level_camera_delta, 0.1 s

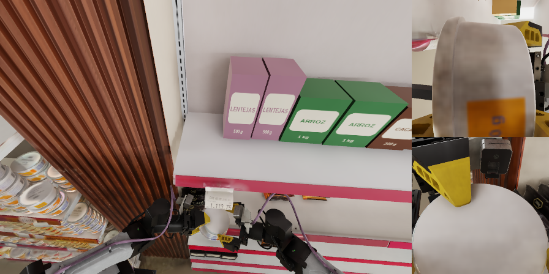R 85 655 221, -92 24 31, 33 3 94, 93. L 16 665 223, 96 25 12, 25 -97 0, 48. Camera 852, 2 71 71, 100 -3 0

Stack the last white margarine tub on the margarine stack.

R499501498499499499501 L500492500504500497456
